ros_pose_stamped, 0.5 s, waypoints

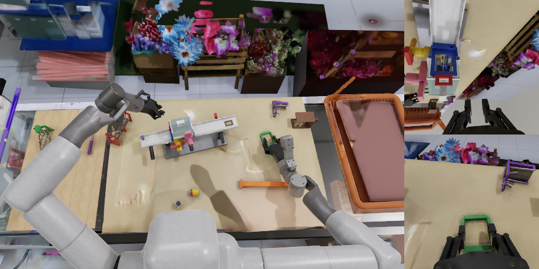R 485 -346 33, 91 19 -38, 21 -98 2, 36. L 541 106 228, 30 -43 -85, 88 46 8, 18. Camera 41 -40 1125, 40 -1 -92, -3 -100 -1
right_pose: {position: {x: 0.4847, y: -0.3458, z: 0.0330}, orientation: {x: -0.826, y: -0.093, z: -0.554, w: 0.052}}
right_gripper: {position: 0.0359}
left_pose: {position: {x: 0.5412, y: 0.1058, z: 0.2282}, orientation: {x: 0.507, y: 0.817, z: -0.108, w: 0.252}}
left_gripper: {position: 0.0181}

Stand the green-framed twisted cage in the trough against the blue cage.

right_pose: {position: {x: 0.4846, y: -0.3457, z: 0.0330}, orientation: {x: -0.826, y: -0.093, z: -0.554, w: 0.053}}
left_pose: {position: {x: 0.6066, y: 0.4173, z: 0.1980}, orientation: {x: 0.151, y: 0.915, z: -0.035, w: 0.373}}
left_gripper: {position: 0.0171}
